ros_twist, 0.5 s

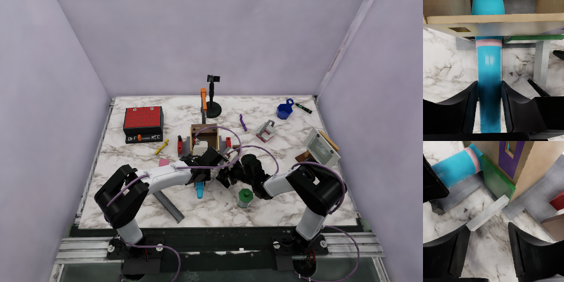R 299 -26 31, 54 72 -44, 80 -60 0, 59. L 280 72 56, 60 1 -80, 3 -100 0, 34. Camera -158 45 954, 56 -2 -83, -2 -100 2

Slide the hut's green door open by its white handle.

right_twist: {linear: {x: 0.000, y: 0.000, z: 0.000}, angular: {x: 0.00, y: 0.00, z: 0.00}}
right_gripper: {position: 0.058}
left_twist: {linear: {x: 0.019, y: -0.002, z: -0.005}, angular: {x: 0.00, y: -0.04, z: -0.01}}
left_gripper: {position: 0.000}
